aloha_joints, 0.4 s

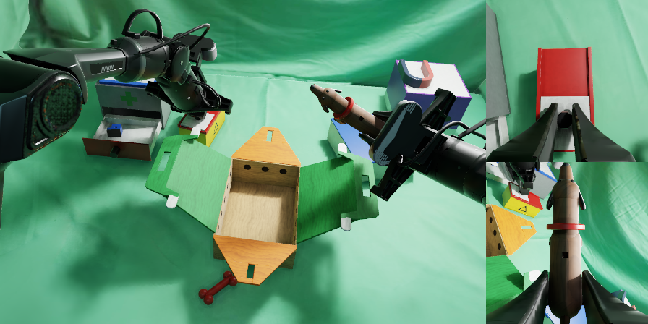R joints 10 83 -33 -42 -34 -18, 367 -142 191, 80 52 -31, 56 -45 70, 30. L joints -17 122 -96 7 34 -8, 527 150 74, 53 -12 -84, -23 -97 0, 13. Camera -130 16 575, 72 5 -69, 10 -99 4
[-0.290, 2.136, -1.671, 0.127, 0.588, -0.138, 0.13, 0.175, 1.447, -0.578, -0.742, -0.593, -0.312, 0.30]

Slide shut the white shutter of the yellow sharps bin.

[-0.291, 2.133, -1.665, 0.128, 0.586, -0.139, 0.30, 0.175, 1.447, -0.578, -0.742, -0.593, -0.312, 0.00]
